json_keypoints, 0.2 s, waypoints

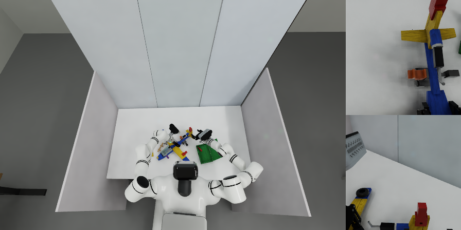R 445 -116 165, 61 45 -65, 60 -80 2, 56. L 395 29 52, 6 -38 -92, -80 -57 19, 38. Camera -90 41 1522, 46 2 -89, 0 -100 -2
{"right": {"points": [370.9, -170.3, 242.8, 421.6, -85.7, 164.6, 467.5, -146.4, 165.8]}, "left": {"points": [387.5, 75.0, 162.7, 371.6, 12.3, 57.5, 418.2, 45.9, 46.7]}}

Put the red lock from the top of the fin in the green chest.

{"right": {"points": [380.9, -161.9, 238.8, 433.8, -79.0, 161.7, 476.0, -133.9, 162.7]}, "left": {"points": [387.5, 74.9, 162.6, 386.9, 23.2, 53.9, 402.8, 34.7, 50.2]}}
